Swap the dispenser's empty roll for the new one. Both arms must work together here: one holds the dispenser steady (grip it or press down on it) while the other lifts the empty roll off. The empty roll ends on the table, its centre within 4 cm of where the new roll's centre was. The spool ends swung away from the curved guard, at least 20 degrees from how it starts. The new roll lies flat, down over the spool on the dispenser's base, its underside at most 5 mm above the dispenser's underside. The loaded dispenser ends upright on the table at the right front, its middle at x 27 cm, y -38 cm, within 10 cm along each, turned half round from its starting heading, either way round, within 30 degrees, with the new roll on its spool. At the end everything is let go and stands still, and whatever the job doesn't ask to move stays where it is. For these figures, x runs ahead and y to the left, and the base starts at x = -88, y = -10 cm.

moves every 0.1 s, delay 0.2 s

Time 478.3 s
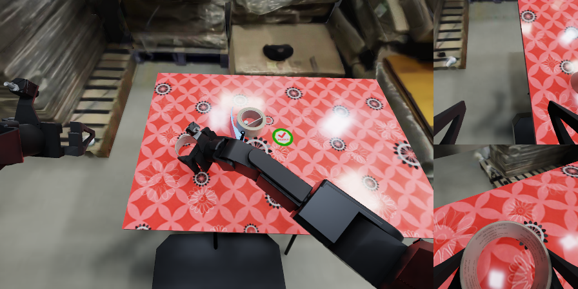C561 R477633321425553539547501588082e577601258 L416596312506576565600499493099e366534229

R491506498 L492498501
R491506498 L492497501
R491506498 L494498501
R491506498 L498499500
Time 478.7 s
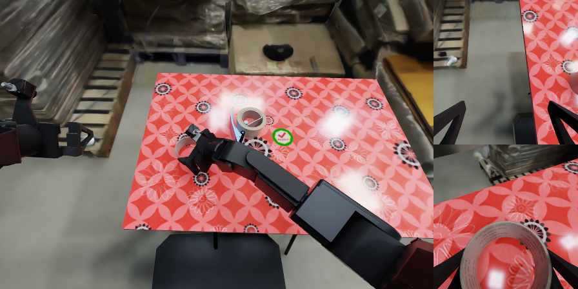C561 R477636321425553540547501588082e576601258 L415596312505576565600499494099e366533229

R491502497
R493502496
R493501496
R493501496
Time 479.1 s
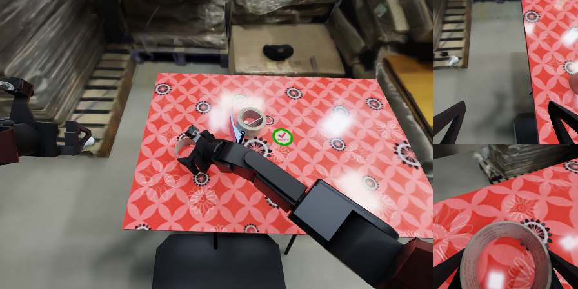C561 R477637322425552540548501588082e575601259 L414596312504576565600500494099e366532228

R493501496
R493501496
R494501497
R497501498499499500519
R499501499499499500519
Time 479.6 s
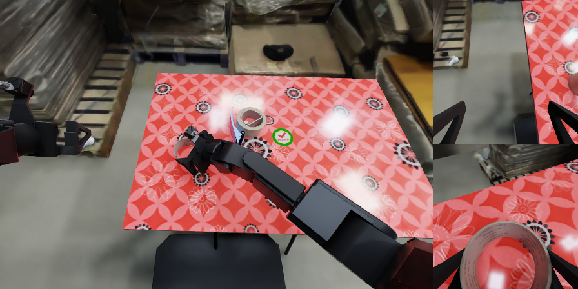C561 R475637321424552540547501588082e575602259 L414596312504576565600500494099e366532228

R500501499499500500517
R500497501
R499496500
R499496500
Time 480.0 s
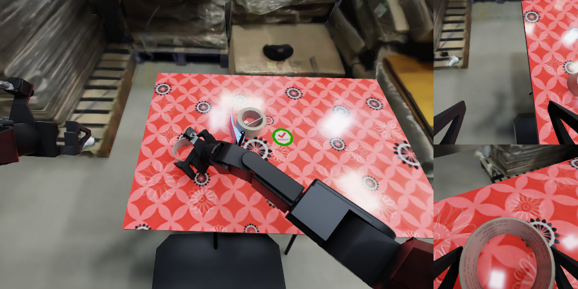C561 R475638321425553539546501589099e574602259 L414596312504576565600500494099e366532228

R499496501
R500497501
R500498501
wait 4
R502488499
R504478498
R506467497
R510465499
R519462499
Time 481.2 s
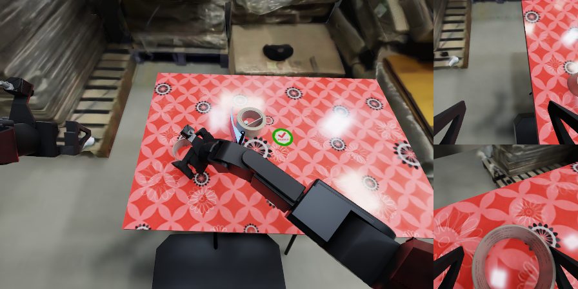C561 R473631319424553537545503589099e575601259 L414596312504576565600500494099e366532228

R527461499501503499500
R529472502498509496500
R524485501494514495500
R522494499492515495460
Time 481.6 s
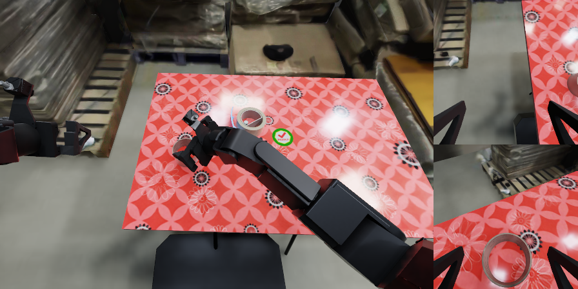C561 R481617320428556541551503586099e578601257 L414596312504576565600500494099e366532228

R522496500493515495460
R520493502494515496462
R520493501493515496482
R521495502493515495500
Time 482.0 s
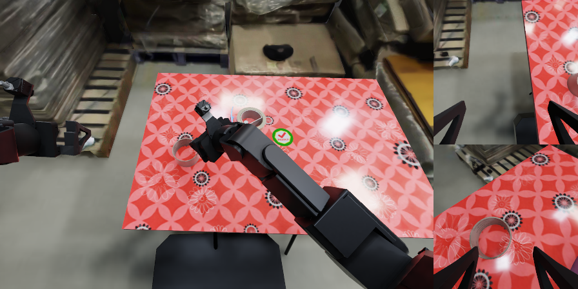C561 R490617321444568548569507572050e577603253 L414596312504576565600500494099e366532228

R520495502493515495500
R521496503493515495500
R521497502493515496500
R523497502492515495500
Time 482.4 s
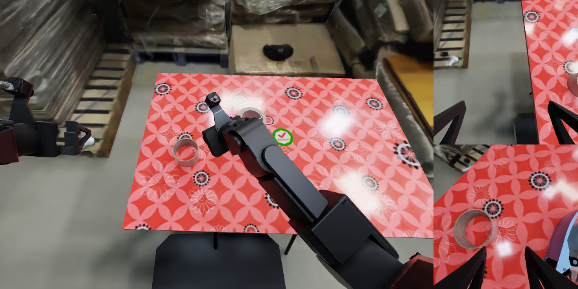C561 R499616323462578550584507554045e573605251 L414596312504576565600500494099e366532228

R522497502492515495500
R521496505494515495500
R522496505493515495500
R522498506494513495500
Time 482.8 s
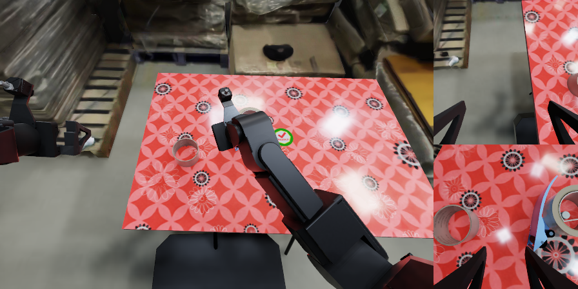C561 R508616323480587546594504533045e569605251 L414596312504576565600500494099e366532228

R520503508496511496500
R513503504497506497500
R512505502497505497500
R509498501498504498500 L501499498
